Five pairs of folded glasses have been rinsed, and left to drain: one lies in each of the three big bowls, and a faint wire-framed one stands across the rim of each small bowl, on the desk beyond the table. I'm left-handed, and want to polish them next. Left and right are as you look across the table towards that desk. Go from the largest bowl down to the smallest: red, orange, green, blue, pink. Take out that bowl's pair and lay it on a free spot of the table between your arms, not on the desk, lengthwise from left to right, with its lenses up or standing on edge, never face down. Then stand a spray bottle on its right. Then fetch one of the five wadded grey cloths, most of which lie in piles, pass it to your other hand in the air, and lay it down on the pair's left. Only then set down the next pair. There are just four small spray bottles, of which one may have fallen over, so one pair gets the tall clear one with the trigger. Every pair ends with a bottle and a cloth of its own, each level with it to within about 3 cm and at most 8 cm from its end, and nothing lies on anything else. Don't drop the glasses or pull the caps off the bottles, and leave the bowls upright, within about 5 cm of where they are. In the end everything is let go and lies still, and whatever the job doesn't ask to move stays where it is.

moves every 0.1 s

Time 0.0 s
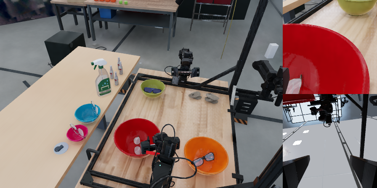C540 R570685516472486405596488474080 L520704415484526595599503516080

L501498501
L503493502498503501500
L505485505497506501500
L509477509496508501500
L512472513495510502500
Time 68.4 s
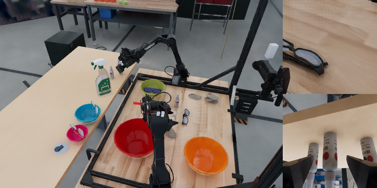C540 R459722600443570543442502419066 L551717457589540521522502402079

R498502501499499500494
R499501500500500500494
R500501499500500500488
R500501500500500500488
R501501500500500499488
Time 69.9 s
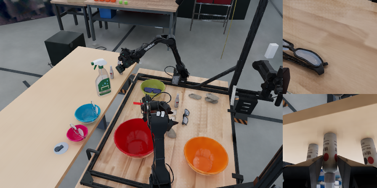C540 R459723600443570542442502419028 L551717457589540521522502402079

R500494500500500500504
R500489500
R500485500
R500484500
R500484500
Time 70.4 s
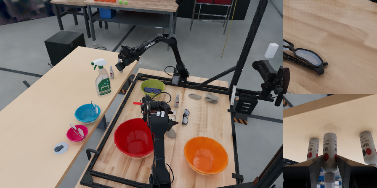C540 R459717600443571542442502419028 L551717457589540521522502402079

R500490500
R499496500
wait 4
R500499496
R501497486500497500500
R503494472500493500500
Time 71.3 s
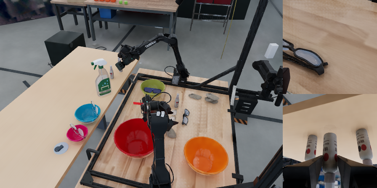C540 R459715597442570541444502417028 L551717457589540521522502402079

R506492458500490500500
R510489445500487500500
R515487434500484500500
R522486426500481500500
R530487420500478499500
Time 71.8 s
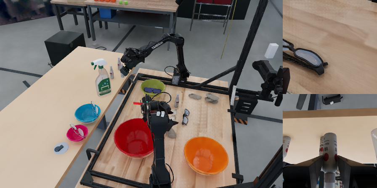C540 R466709566433570524468501405028 L551717457589540521522502402079

R539486417500477499500
R549486417500475500500
R559487419500474500500
R567488425500473500500
R574489432500472500500
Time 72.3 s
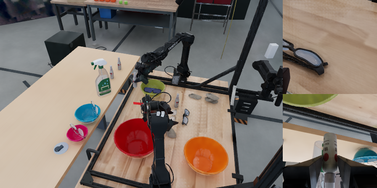C540 R493701526429570492512501401028 L551717457589540521522502402079

R579491440500471500500
R583493450501471500500
R585495460501472500500
R585497471500472500500
R582499481500473500500
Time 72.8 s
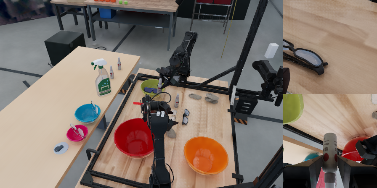C540 R534698505442570459558501419028 L551717457589540521522502402079

R578501489501473500500
R573502496501474500500
R566503502500476500500
R558504507500478500500
R551504509500480500500
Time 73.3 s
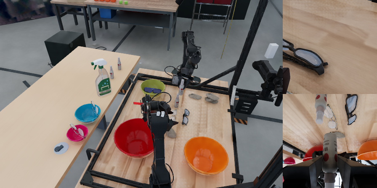C540 R567699505463570439586501450028 L551717457589540521522502402079

R543505511500483500500
R535504511500485500500
R527504510500488500500
R519503508501491500500
R511502505500495500500
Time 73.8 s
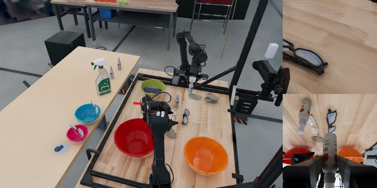C540 R581700509477571433595501469028 L551717457589540521522502402079

R504501502
hold
hold
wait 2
R500506500
R500512500
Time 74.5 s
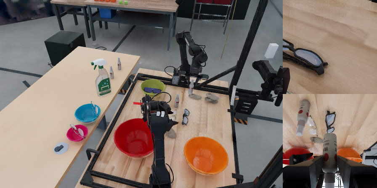C540 R582702509478571433595501470028 L551717457589540521522502402079

R500515500
R500515500
R500515500
R500514500
R500513500
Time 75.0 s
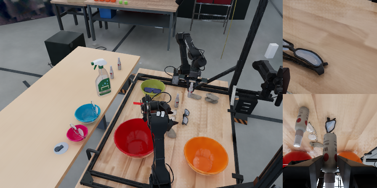C540 R582709509478570432595501470028 L551717457589540521522502402079

R500513500
R500514499
R499515499
R500515500
R500516501
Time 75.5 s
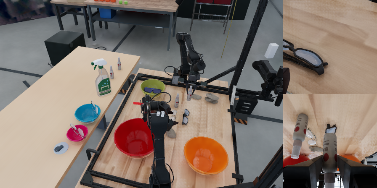C540 R582717509478570433595501470028 L551717457589540521522502402079

R500515500
R500513500
R500513500
R500514500
R500515499
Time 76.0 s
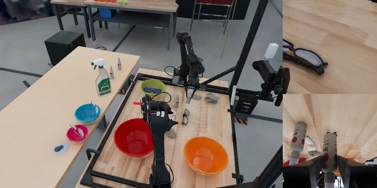C540 R582724510478570433595501470028 L551717457589540521522502402079

R500515499
R500515500
R500515500
R500514500
R500511500
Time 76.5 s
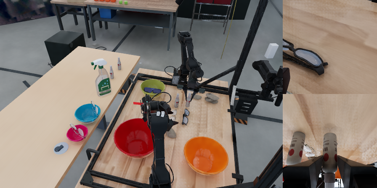C540 R582731510478570432595501470028 L551717457589540521522502402079

R500509500
R500507500
R500505500
R500502500500500500526
R500501500500500500526
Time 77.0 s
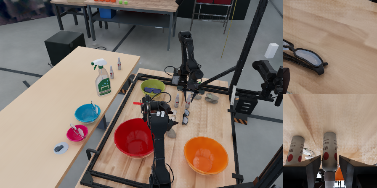C540 R582733510478570432595501470042 L551717457589540521522502402079

R500500500500500500519
hold
hold
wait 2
R500498503
R501495505
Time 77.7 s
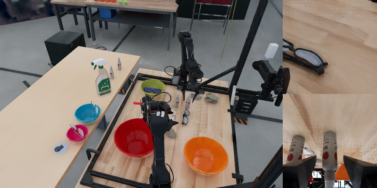C540 R582732510478570432596501470053 L551717457589540521522502402079

R502492508
R503490509
R503489509
R503489509
R503488510
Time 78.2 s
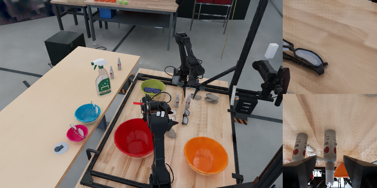C540 R583728515478570432596502470053 L551717457589540521522502402079

R503489510
R501493506
R502493506501500500526
R502490507500500500526
R503488509500500500516
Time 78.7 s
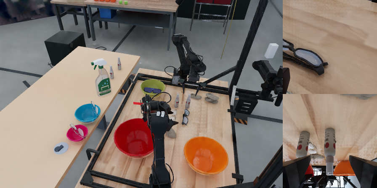C540 R585723518478571433596502471077 L551717457589540521522502402079

R503488509
R503488509
R502488509
R501493505
R500497502
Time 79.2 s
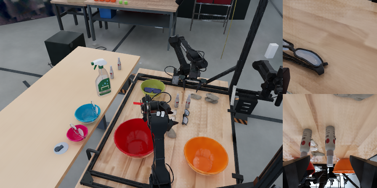C540 R586719522478571433595502470078 L551717457589540521522502402079

hold
hold
hold
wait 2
R505500499502498500500
R519501499508491500500
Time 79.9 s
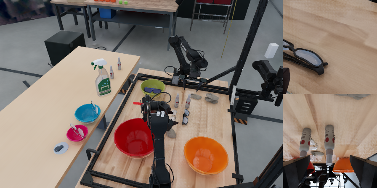C540 R587718522480571433596501472078 L551717457589540521522502402079

R536502501515482500500
R550505504521476500500
R558507508524473500500
R560508513525473501500
R555508517523475501500
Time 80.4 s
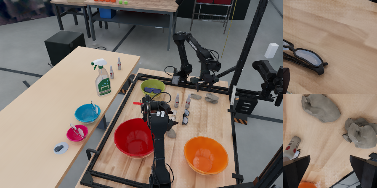C540 R612721526502592461599504515078 L551717457589540521522502402079

R544508517519480501500
R527506511512488501500
R511502505505495500500
R502501501
hold
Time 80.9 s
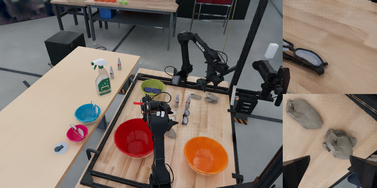C540 R621722529506597476595501530078 L551717457589540521522502402079

hold
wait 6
R503505501
R505510502
R506514502
R504511501
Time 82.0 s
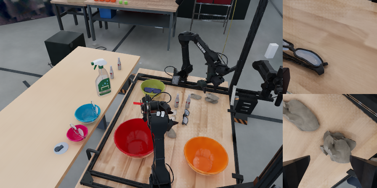C540 R623726530506597476595501531078 L551717457589540521522502402079

R504512501
R505513501
R506514502
R504511501
R503509501
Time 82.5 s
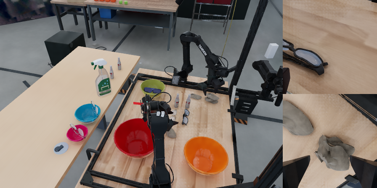C540 R625732531506597476595501531078 L551717457589540521522502402079

R503509501
R502507500
R501506501
R500503500500500500494
R500502500500501500494
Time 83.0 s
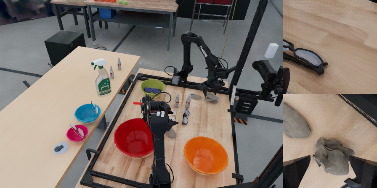C540 R626735531506597476595501530075 L551717457589540521522502402079

R500500500500501500488
R500500500500500500488
R499500500500500500488
R499500500500500501488
R500500500500500501488
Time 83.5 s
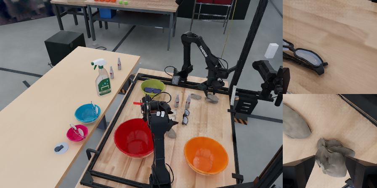C540 R626735531506597476595502530056 L551717457589540521522502402079

R500500499500500500488
R500500500500500500488
R500500500500500500488
R500500500500500500494
R500500500500500500494
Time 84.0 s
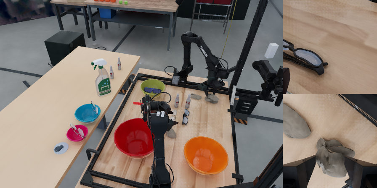C540 R626735531506597476595502530053 L551717457589540521522502402079

R499497500500500500494
R498494500500500500504
R497490499
R497487498
R495485498
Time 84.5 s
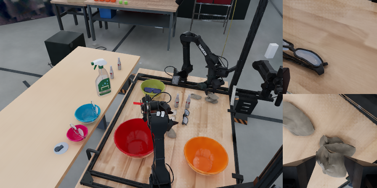C540 R624731531506597476595502530053 L551717457589540521522502402079

R495485498
R498491498
R497492498
R496489498
R495486498
